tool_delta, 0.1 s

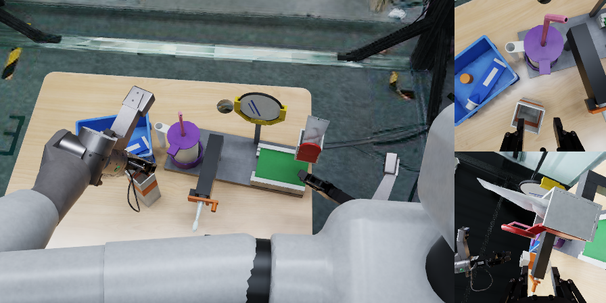R 173 944 468, -80 8 60, 26 94 22, 31. L -188 921 494, 20 89 41, 90 0 -44, 40. Camera 1115, 0 87 49, 100 0 0

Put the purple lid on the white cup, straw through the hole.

R500500500500500500501 L506499499500501501501
